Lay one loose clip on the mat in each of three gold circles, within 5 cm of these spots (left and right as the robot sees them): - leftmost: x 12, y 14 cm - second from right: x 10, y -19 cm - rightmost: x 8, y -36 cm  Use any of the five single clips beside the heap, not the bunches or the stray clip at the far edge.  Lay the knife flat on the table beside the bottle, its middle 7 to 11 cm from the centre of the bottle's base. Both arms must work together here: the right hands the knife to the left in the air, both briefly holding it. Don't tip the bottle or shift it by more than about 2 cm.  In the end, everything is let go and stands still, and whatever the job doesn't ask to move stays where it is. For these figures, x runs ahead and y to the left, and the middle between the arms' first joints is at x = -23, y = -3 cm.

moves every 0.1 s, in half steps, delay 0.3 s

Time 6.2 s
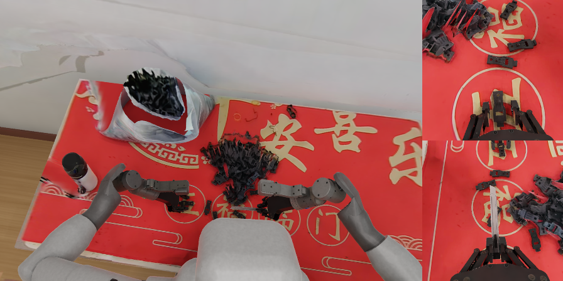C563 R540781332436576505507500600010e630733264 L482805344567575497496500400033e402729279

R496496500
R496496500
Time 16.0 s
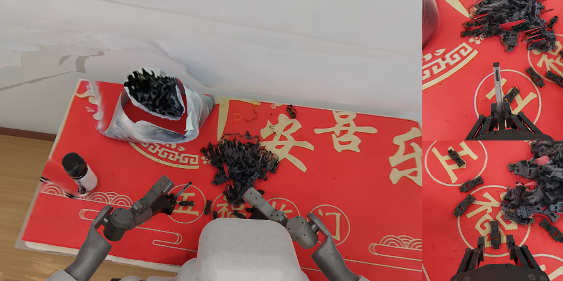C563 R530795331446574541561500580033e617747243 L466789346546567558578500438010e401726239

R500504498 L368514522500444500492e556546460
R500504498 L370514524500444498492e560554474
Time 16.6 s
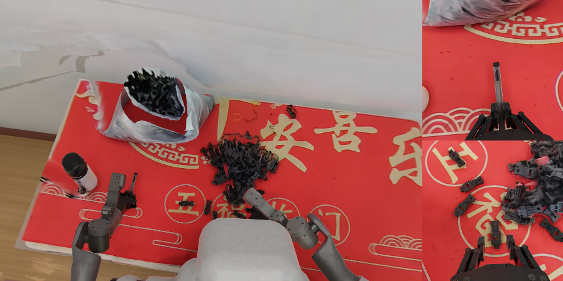C563 R530795331446574541561500580033e617747243 L428794352507568573600499491010e414737226

L498494504
L500496504
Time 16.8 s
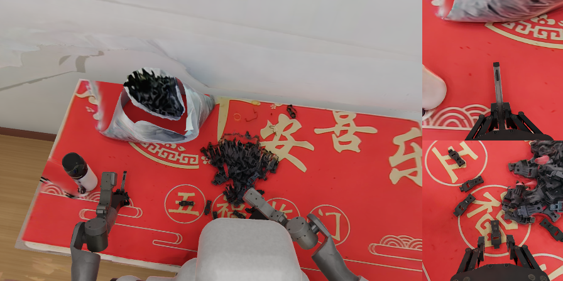C563 R530795331446574541561500580033e617747243 L424795353502568574600500497010e416739226

L500496502
L500496502
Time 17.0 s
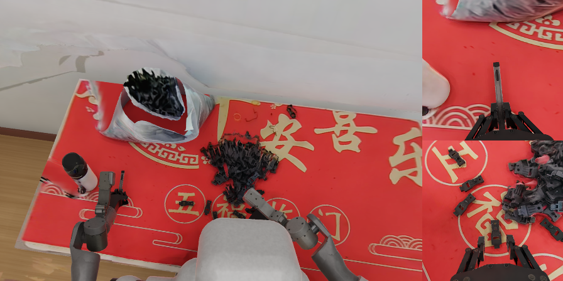C563 R530795331446574541561500580033e617747243 L424795353502567574600500498010e417739226

L500496502
L500496502
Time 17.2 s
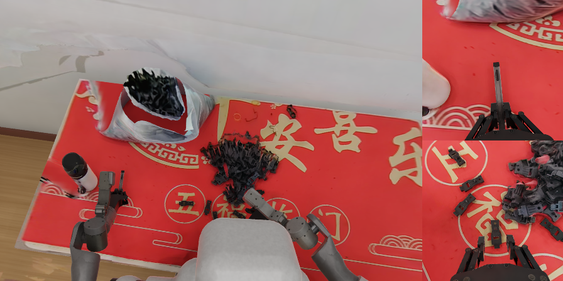C563 R530795331446574541561500580033e617747243 L424795353502567574600500498010e417739226

L500496502
L500496502
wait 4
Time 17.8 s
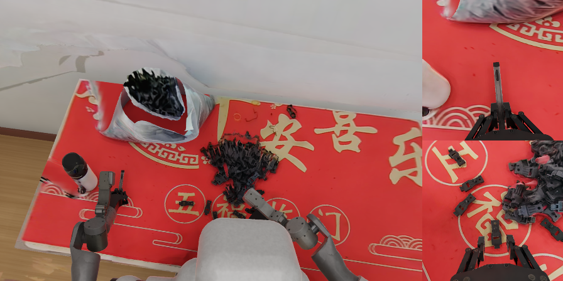C563 R530795331446574541561500580033e616748243 L424794353502567574600500498010e417739226

R495516507498500498500 L484506502
R489530513 L468512501
R489538513 L447528497
R493542511 L437540497
R498534504 L451548495
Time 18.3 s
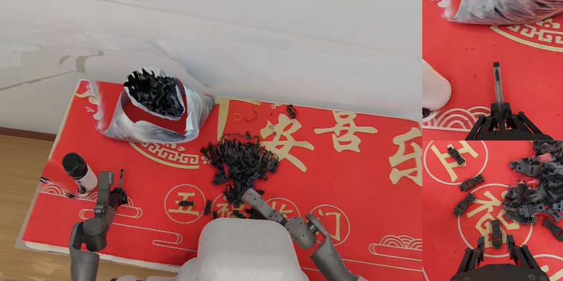C563 R529798332447575540561501580033e615748244 L421795354502566575600499498010e416738226

R500520502 L476548497
R500508502500500500468 L496536498
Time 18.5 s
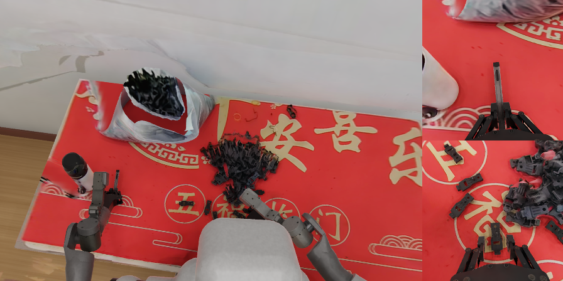C563 R528803333447574540561500580033e614749245 L416798354502566575600499497010e415737226

R500504502500500500468 L500522500
R500500502500500500479 L500510500498500500515
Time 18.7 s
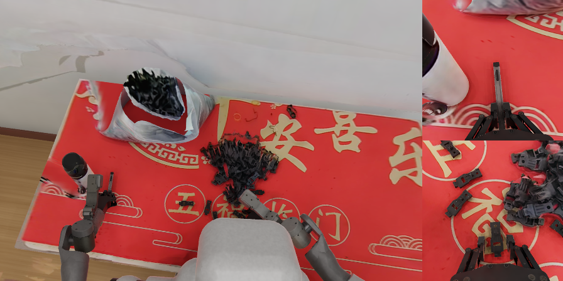C563 R528805333447575540561500580027e614750245 L412803354502567574600500498010e414737227

R500500502500500500484 L502504500498500498515
R500500502500500500484 L500500500500500500513
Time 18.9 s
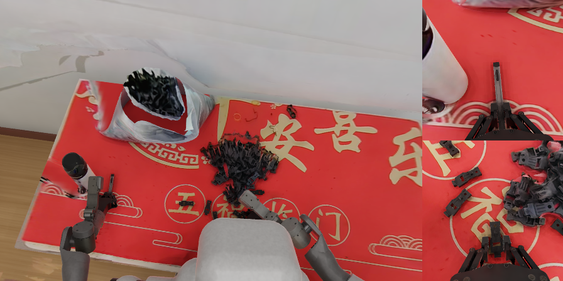C563 R528805333447575540561500580017e614750245 L412805354502567574600500498010e414738228

R500500502500500500484
hold
